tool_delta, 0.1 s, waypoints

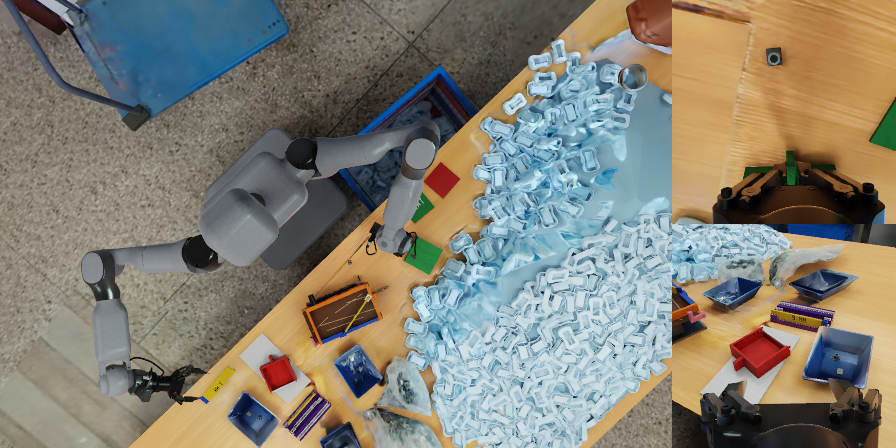R -437 1814 -612, 78 58 -24, -30 1 -95, 88. L 275 1989 -155, 30 94 -17, 48 0 88, 9. Camera 2011, 1 100 -4, 100 -1 0

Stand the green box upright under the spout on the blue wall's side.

L500499499500500500491
